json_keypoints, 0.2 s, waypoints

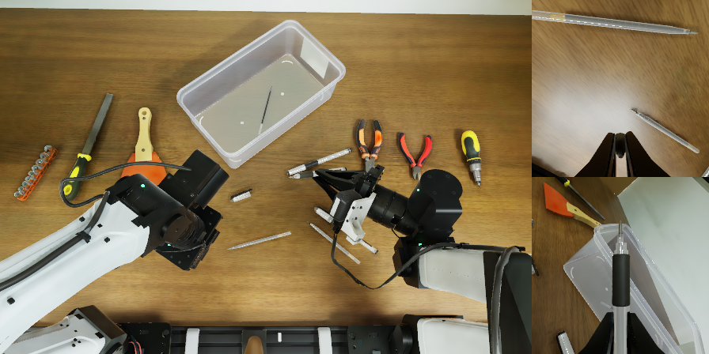R 273 -104 139, 50 85 -15, 62 -23 75, 10. L 170 98 73, 1 -17 -99, 85 -51 10, 7. Camera 39 -1 747, 36 -1 -93, 1 -100 1
{"right": {"points": [213.3, -206.6, 156.4, 264.1, -100.8, 127.3, 282.8, -107.8, 149.9]}, "left": {"points": [168.6, 118.0, 191.1, 181.6, 91.1, 74.1, 158.5, 105.0, 71.5]}}

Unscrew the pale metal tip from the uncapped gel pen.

{"right": {"points": [213.2, -206.6, 156.5, 267.2, -102.0, 131.1, 279.6, -106.6, 146.1]}, "left": {"points": [173.9, 117.4, 162.0, 184.0, 112.6, 42.1, 166.4, 122.2, 41.9]}}
